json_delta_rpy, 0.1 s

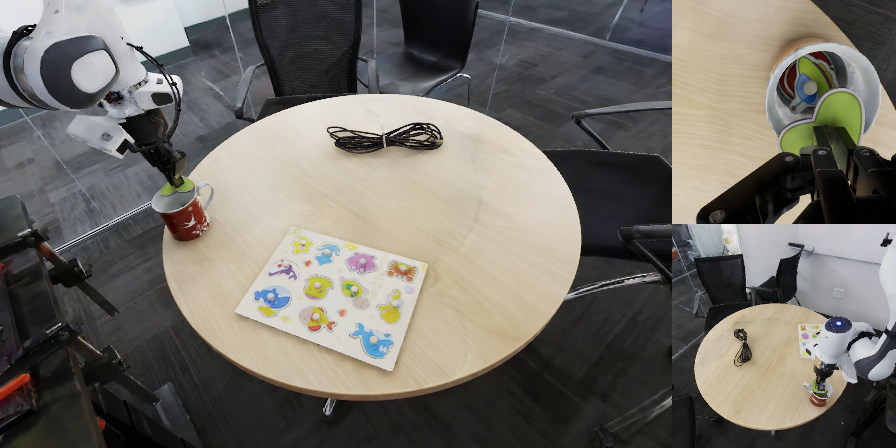R 441 201 123, 0 0 -100, -28 96 0, 12. Camera 341 -493 589, 39 56 -73, 75 -65 -9

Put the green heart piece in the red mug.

{"arm": {"position": {"x": 0.1, "y": -0.5, "z": -0.7}, "grip": 0.01}}
